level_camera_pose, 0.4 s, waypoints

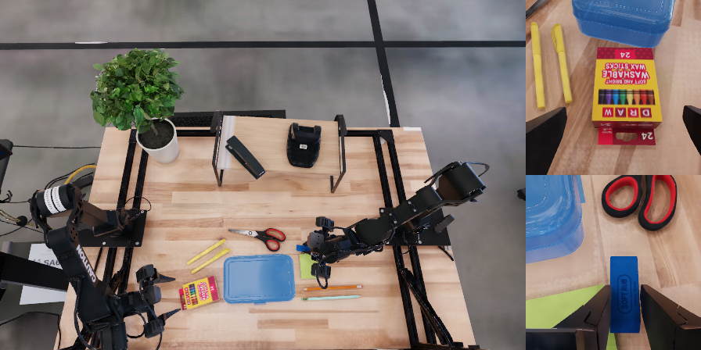R 147 1014 218, -61 79 10, 16 0 99, 18. L -243 966 75, 71 67 22, 30 0 -95, 79. Camera 1051, 1 91 42, 100 -1 0
R537753304439579510516500599018 L439742269571567522530500405079

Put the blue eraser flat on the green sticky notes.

R540754299439579504507500600002 L439742269571567522530499405080
